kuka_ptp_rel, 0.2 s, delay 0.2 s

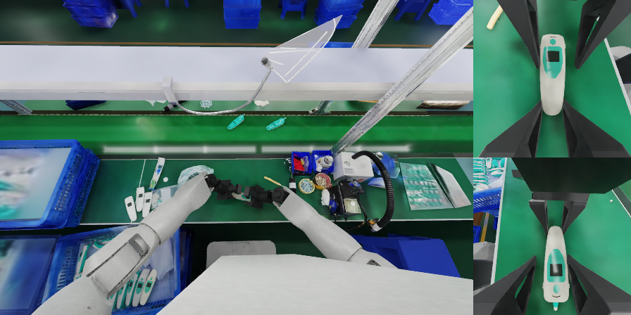R joints 0 -24 41 77 11 -5 38, 380 -9 41, 15 70 -70, 98 -19 3, 52. L joints 13 27 -50 -68 -18 -1 53, 400 55 18, -11 -56 -82, -98 19 1, 31. Torso joints -65. Base. Camera 159 59 963, 44 -2 -90, -2 -100 2

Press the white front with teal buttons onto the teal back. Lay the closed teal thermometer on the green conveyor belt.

R: PTP_REL {A1 1.32, A2 -2.91, A3 -1.31, A4 3.52, A5 -0.88, A6 -1.30, A7 0.87}
R: GRIP(53.8)
L: PTP_REL {A1 -0.16, A2 0.25, A3 0.21, A4 -0.79, A5 0.20, A6 0.94, A7 0.01}
L: GRIP(21.2)
